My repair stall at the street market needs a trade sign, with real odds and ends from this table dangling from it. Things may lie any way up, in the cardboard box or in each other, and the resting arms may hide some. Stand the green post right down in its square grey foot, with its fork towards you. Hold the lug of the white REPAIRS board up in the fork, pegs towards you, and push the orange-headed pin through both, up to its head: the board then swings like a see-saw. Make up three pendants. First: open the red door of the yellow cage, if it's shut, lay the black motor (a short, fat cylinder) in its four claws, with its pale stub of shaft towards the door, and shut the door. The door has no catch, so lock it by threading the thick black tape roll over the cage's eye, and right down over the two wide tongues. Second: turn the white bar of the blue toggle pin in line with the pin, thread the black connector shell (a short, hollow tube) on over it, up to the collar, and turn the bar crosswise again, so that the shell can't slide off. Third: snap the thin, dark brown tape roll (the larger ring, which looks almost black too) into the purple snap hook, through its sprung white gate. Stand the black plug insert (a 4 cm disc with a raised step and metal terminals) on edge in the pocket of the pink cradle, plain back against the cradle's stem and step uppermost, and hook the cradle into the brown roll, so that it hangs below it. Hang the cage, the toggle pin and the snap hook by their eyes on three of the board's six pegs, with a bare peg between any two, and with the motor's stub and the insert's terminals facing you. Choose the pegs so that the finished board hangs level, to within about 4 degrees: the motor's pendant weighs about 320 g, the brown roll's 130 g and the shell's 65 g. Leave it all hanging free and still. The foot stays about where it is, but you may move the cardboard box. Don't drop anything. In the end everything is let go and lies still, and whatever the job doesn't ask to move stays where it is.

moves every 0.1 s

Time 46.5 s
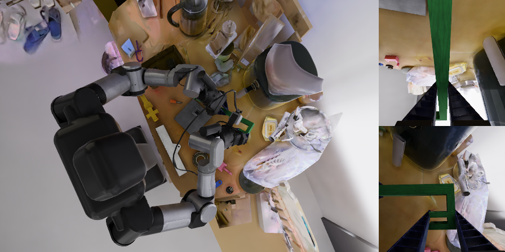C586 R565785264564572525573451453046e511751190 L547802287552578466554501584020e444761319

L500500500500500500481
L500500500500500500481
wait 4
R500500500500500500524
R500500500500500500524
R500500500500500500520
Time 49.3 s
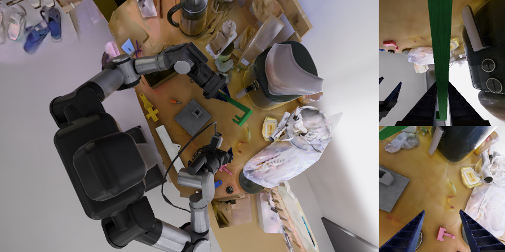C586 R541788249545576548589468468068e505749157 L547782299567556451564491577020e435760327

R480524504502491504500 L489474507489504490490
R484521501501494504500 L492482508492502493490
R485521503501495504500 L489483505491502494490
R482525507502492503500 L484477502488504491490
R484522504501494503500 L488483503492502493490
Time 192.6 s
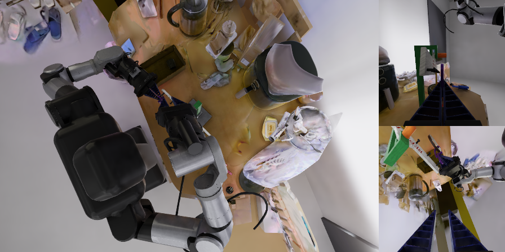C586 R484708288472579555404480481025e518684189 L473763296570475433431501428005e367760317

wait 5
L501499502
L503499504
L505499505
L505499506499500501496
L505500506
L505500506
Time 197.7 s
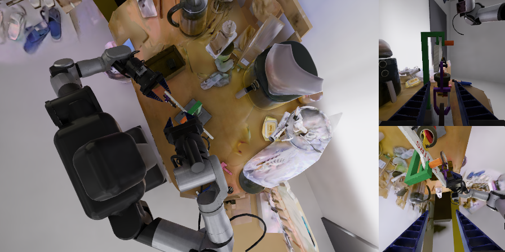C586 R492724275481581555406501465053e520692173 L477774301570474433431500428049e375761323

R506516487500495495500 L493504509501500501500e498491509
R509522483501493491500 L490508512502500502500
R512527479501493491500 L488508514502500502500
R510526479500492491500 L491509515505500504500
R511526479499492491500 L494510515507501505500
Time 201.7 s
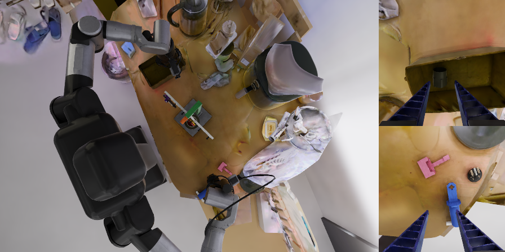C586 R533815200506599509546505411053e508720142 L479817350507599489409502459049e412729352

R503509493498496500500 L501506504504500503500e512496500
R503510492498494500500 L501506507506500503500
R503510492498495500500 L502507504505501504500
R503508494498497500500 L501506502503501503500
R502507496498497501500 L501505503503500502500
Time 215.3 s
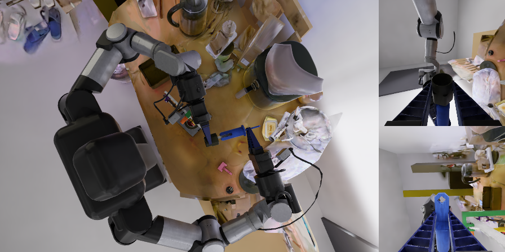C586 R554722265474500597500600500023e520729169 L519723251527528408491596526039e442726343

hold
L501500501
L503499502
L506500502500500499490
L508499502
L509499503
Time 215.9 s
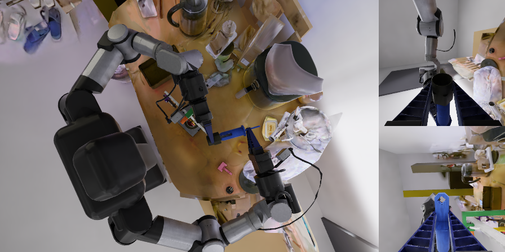C586 R554722265474500597499600500023e520729168 L522723252527528408492596527039e444726342

L510499503
L511500503
L512500503
L516500504
L519500505
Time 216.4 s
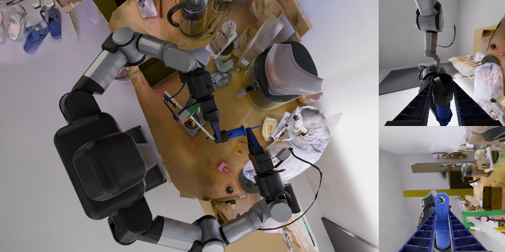C586 R554722265474500597499600500023e520729168 L529723254527528408493596527039e448725339

L521500506
L521500506
L513500503
L511500503
L512500503
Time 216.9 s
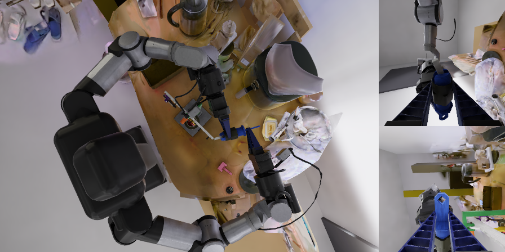C586 R554722265474500597499600500023e520729168 L537723256527528408493596527039e454724334

L512500503
L507500502
L506500501
L506500501
L506500501
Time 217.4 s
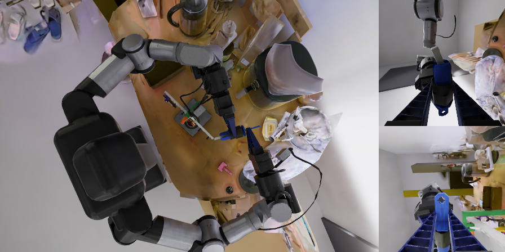C586 R554722265474500597499600500023e520729168 L541723257527528408493596527039e457723332

L506500501
L503499500
L503499500
L504500501
L504500501
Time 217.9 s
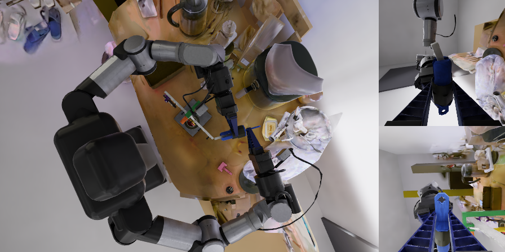C586 R554722265474500597499600499023e520729168 L542723258526528408492596527039e458722330

L503500501
L502499501
R498499500 L502499501
R498499500 L502499500
R498499500
R498499500 L502499501
R498499500 L502499501
R498499500 L502499501
L502499501500499500526
L502500501500499500526
L501500500500499500523
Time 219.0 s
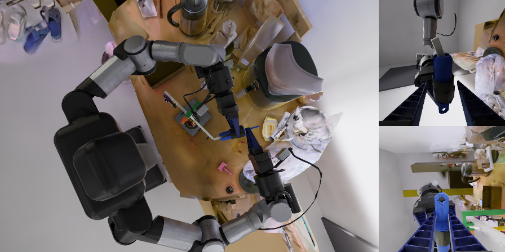C586 R553722265473501596499600499023e520729168 L543723258527527408492596526061e459722330

L500500500500500500506
hold
hold
hold
L499500499
L498500499
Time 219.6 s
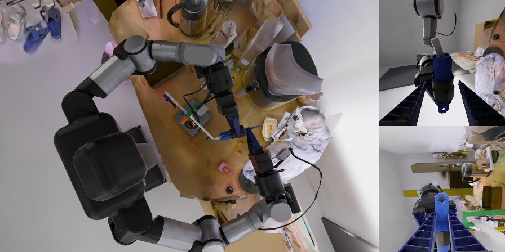C586 R553722265474500596499600499023e520729168 L543723258527528408492596527064e458722331

L488500496
L480500495
L473500493
L469499491
L471492489
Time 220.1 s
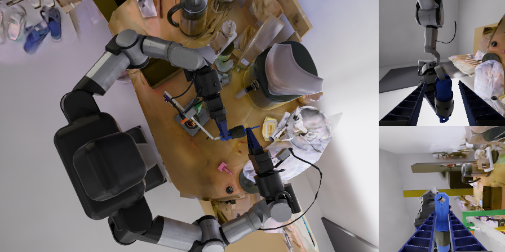C586 R554722265474500596499600499023e520729168 L531722254527528408492596526064e451724337

L476486489
L484481491
L490481494
L497481497
L501483500
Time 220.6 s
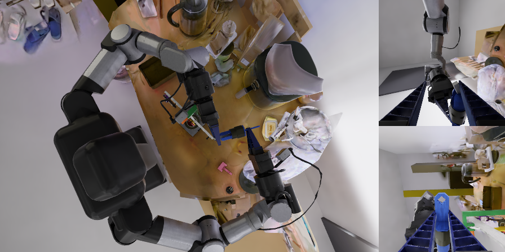C586 R554722265474500596499600500023e520729168 L526714251527528408492596527064e448720340

L504486502
L506487502
L507490502
L506492502
L505495501
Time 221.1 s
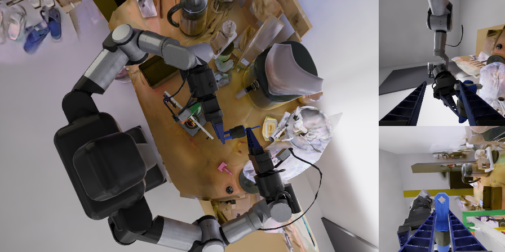C586 R554722265474500597499600500023e520729168 L528709252527528408492596527064e451717338

L504496501
L502498500
hold
hold
hold
L496499499
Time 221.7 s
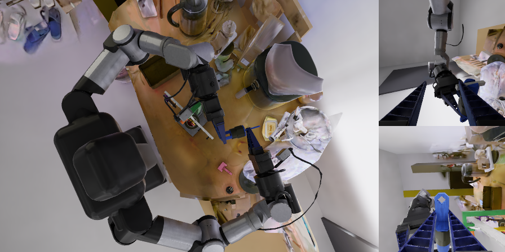C586 R554722265474500597499600500023e520729168 L529708252527528408492596527064e451717338

L493499498
R500500501 L489500498
R501500501499501500490 L486500497
R507500505497503498490 L488500498
R511500509495505497490 L492500499
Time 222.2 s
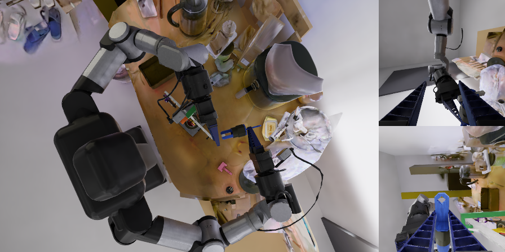C586 R556723266477504597501600496023e520728168 L523708250527528408492596527064e448717340

R517500515493509495490 L497500500
R521502517490511493490
R519504515489512492490
R518506512488512491490
R513512507487511491490
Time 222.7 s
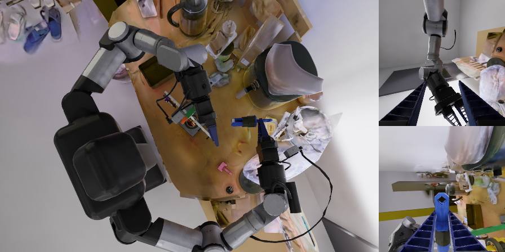C586 R567726273500525597510596475024e520721165 L523708250527528408492596526064e448717340

R509513503487511490490
R504519496487510490490
R500521492487509490490
R496526486486508489490
R492527482486507488490
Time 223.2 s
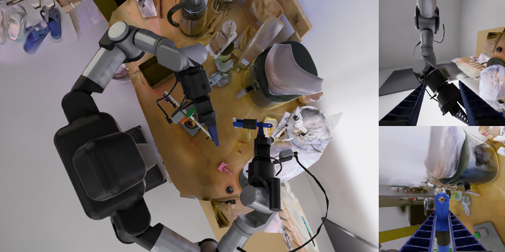C586 R570737268525545586520584450024e517711155 L523708250527528408492596526064e448717341

R490528478487506488490e487486476
R488526478489504488490e487488479
R490518485493502492490
R490518483492502491490
R491521477491503488490
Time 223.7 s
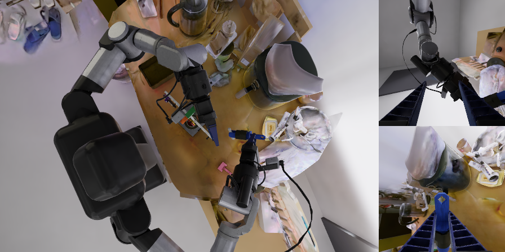C586 R567748257542553574530568433024e511705146 L523708250527528408492596526064e448717341

R490516484493501492490
R491515485493500491490
R494516478492500485490
R490520476492499484490
R489519478492498484490
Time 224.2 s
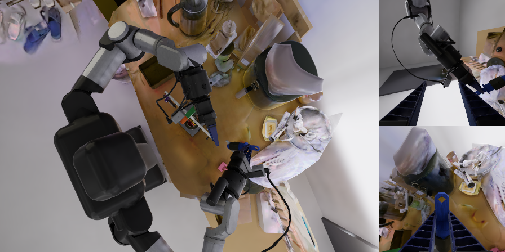C586 R564757246556550566544549425023e505703139 L523708250527528408492596526064e448717341

R489516482494496484490
R489514483495495485490
R487514486496494486490
R486514488497494487490
R483516491498493488490
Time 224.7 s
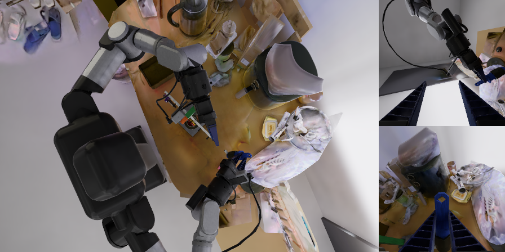C586 R559763239563538568562527427023e499705133 L523708250527528408492596526064e448717341

R481516493498493489490
R475518498500492489490
R471518503501491489490e487530489
R467519506502492491490e486537490
R468514510503494491490
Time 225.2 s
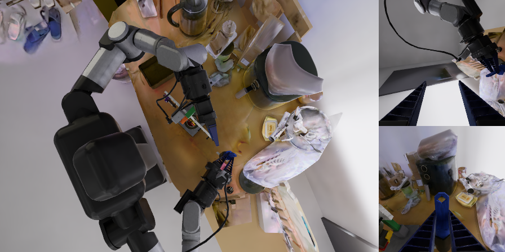C586 R546770240559524577577512437023e493717128 L523708250527528408492596526064e448717341

R471512511503495493490
R471510513503495494490
R470508515504496493490
R470508515504497493490
R478507511503498496490
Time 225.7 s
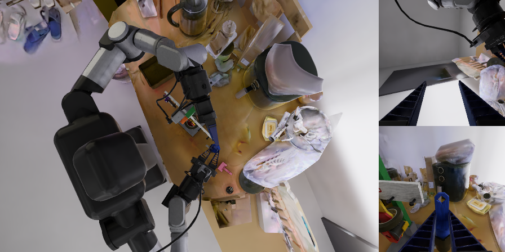C586 R531774247555511583583505444023e486735128 L523708250527528408492596526064e448717341

R483505509502499497490e484525503
R484504510502499496490e484525504
R485503509503499497490
R488503508502499497490
R490503506
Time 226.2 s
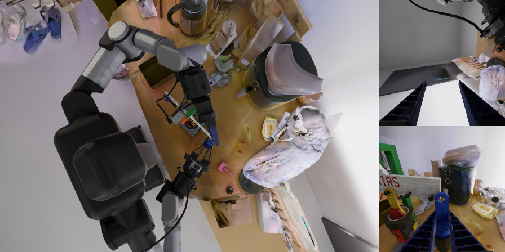C586 R524775252554504584584501446023e480745130 L523708250527528408492596526064e448717341

R492502505501500499490
R495501503
R496502502501500499490
R495501503
R494502504500500499490
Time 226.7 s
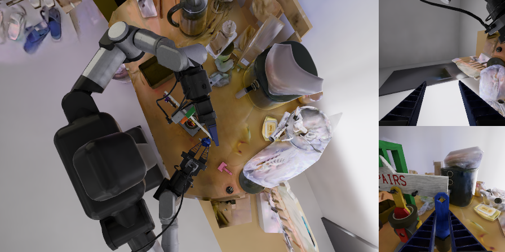C586 R521775254554502584584500446023e478748131 L523708250527528408492596526064e448717341

R495501504
R495500503501500499490
R497500502
hold
hold
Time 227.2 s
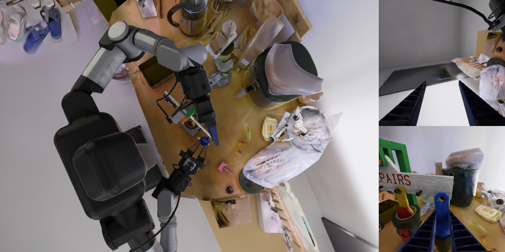C586 R520775255554501584584499446023e477750132 L523708250527528408492596526064e448717341

hold
R501502501
R502503502499500502490
R503503504
R503500506500499501490
R504500506
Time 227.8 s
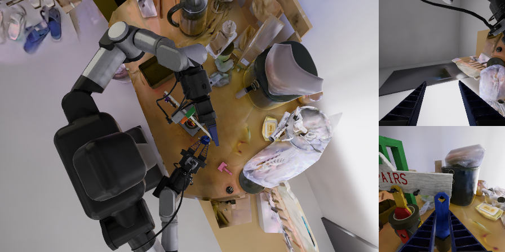C586 R521777256554503584584501446023e479751133 L523708250527528408492596526064e448717341

R504499506
R504499506
R504500506
R504500505
R504499505
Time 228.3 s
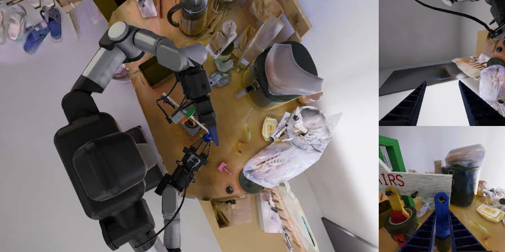C586 R524777258554503584584501446023e481752135 L523708250527528408492596526064e448717341

R504499505
R503498506
R501499504
R500501502
R499505499
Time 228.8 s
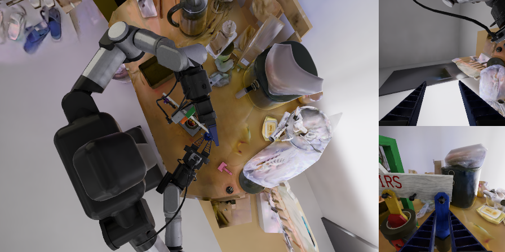C586 R525777260554503584584501446023e482753137 L523708250527528408492596526064e448717341

R497506498
R494510500
R493512503
R495510503
R496507503
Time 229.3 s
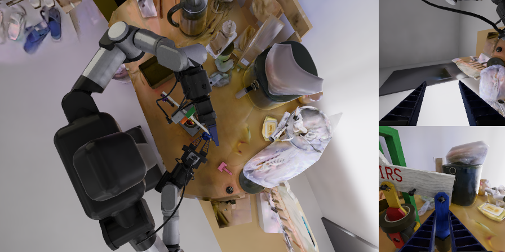C586 R523781261554503584584501446023e479756138 L523708250527528408492596526064e448717341

R496506503
R496506503
R497506503
R497505502
R497505502
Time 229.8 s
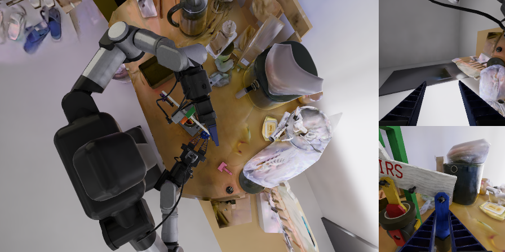C586 R521783262554502584584501446023e478758139 L523708250527528408492596526064e448717341

R497505503
R497504502
R498502501
hold
hold
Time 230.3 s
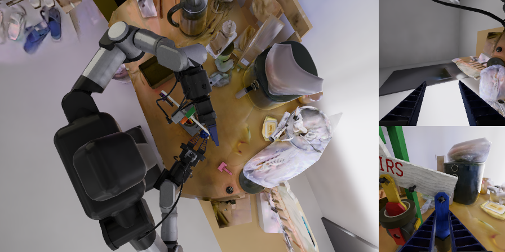C586 R520785262554503584584501446023e477759140 L523708250527528408492596526064e448717341

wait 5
R500500500500500500540
R500500500500500500540
R500500500500500500540
R500500500500500500526
R500500500500500500511
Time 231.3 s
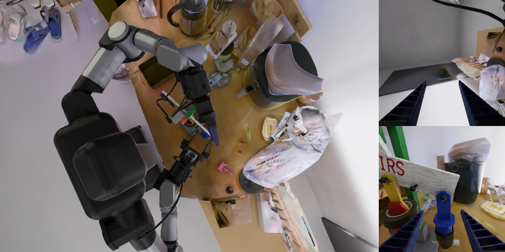C586 R520785263554503584584501446073e477759140 L523708250527528408492596526064e448717341

hold
hold
hold
hold
hold
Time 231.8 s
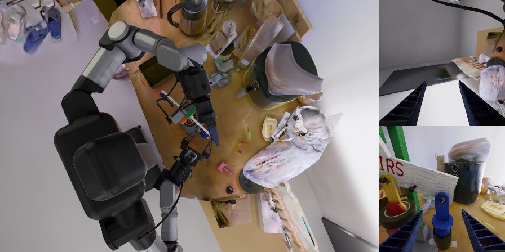C586 R520785263554503584584501446075e477759139 L523708250527528408492596526064e448717341

hold
R497500495
R494500490
R491502479500501502500
R489503471500502503500
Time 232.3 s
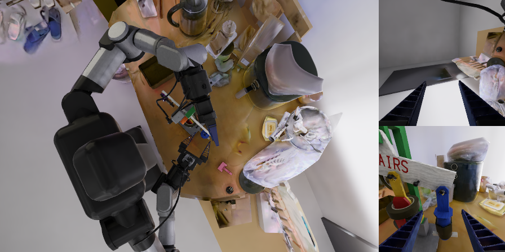C586 R517785257554503584584502446075e475756136 L523708250527528408492596526064e448717341

R494509467500504506500
R500512466501506509500
R503508478501505506500
R509509481500507508500
R515512477501510512500
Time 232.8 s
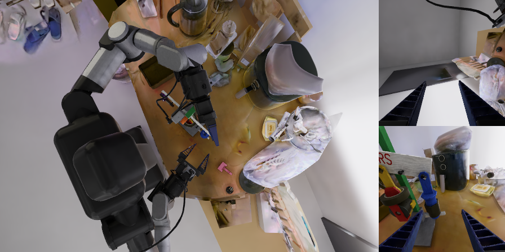C586 R518791243562511578576515437075e471749129 L523708250527528408492596526064e448717341

R518513477500511514500
R519511480500512515500
R518507484500512514500e499498499
R517507486500512514500e502500500
R517506488500513514500
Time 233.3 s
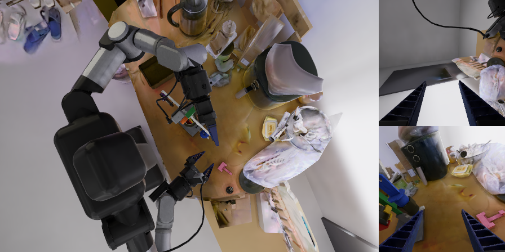C586 R527799233572531562553533422075e471747128 L523708250527528408492596526064e448717341

R516506490500512514500
R515505491500511514500
R515505491500512513500
R515504492500512513500
R514506492500512513500
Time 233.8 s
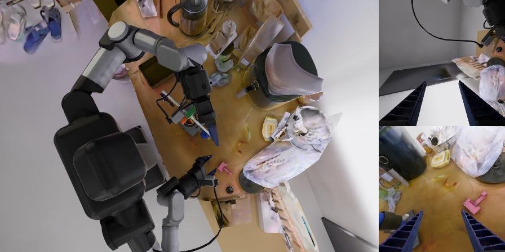C586 R534804227573552545523543413075e479748131 L523708250527528408492596526064e448717341

R514505492500512513500
R512507491500512514500
R512506492500512513500
R513508490499512513500
R513508490499512514500
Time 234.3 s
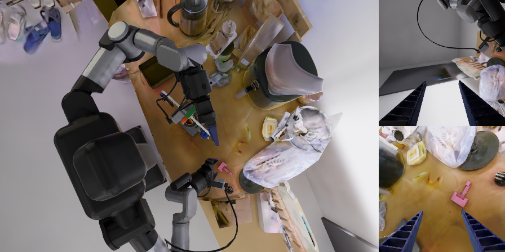C586 R538810222564571529492544410075e487748136 L523708250527528408492596526064e448717341

R513508489499512514500
R512509489499512513500e511503511
R511510488498512514500e510504511
R510511489498512514500
R512510489498512514500
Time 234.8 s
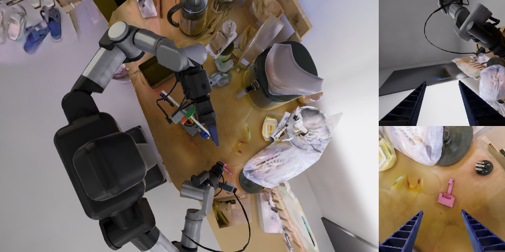C586 R542816216546587515462534414075e494749142 L523708250527528408492596526064e448717341

R509511492497512514500
R509511494495511514500
R505512502493510514500
R504511507491510513500
R502506508495506507500
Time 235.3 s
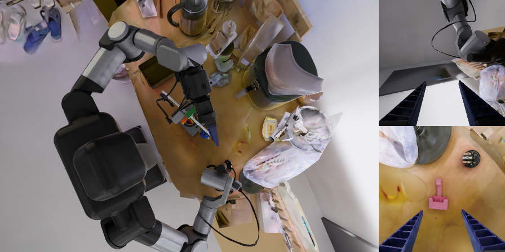C586 R544823216525597498441514420075e503752156 L523708250527528408492596526064e448717341

R502503507496503504500
R498504507495502504500
R499502511496502504500
R500502507497502503500e511493514
R500501505497501502500e511490510
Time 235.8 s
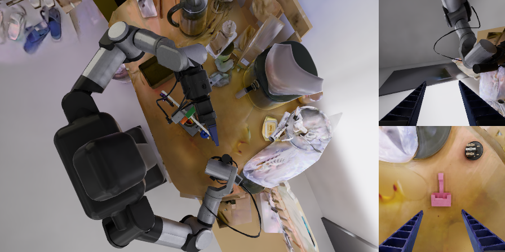C586 R543825219518598491438505422075e507752165 L523708250527528408492596526064e448717341

R501500504497501501500
R500500506497501502500
R498501507498501502500
R499500504
Re506492501
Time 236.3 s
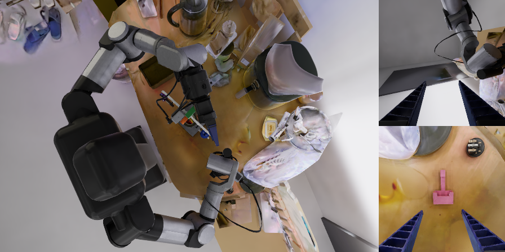C586 R543825222516598488437501423075e510751169 L523708250527528408492596526064e448717341

Re506491500
R503498499
hold
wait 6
R501507498
R501513496
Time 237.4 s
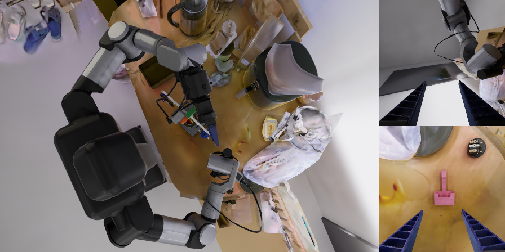C586 R544826221516598488436501423075e511749169 L523708250527528408492596526064e448717341

R501517495
R500516497
R500513498
R500511498
R500509498e501499502
